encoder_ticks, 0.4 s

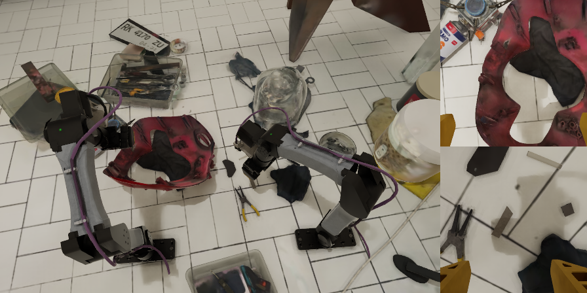R joints 44 93 74 -62 3 1, 239 -93 127, 15 7 -99, 67 -74 5, 59. L joints 13 77 97 -83 5 10, 274 359 310, 46 1 -89, 3 -100 0, 93. Camera -164 49 984, 50 -2 -87, -7 -100 -2
2548,3111,2890,1346,2082,2061,59,2195,2921,3147,1107,2107,2162,93

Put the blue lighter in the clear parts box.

2467,3204,2974,1399,2034,1966,59,2195,2921,3147,1107,2107,2162,93
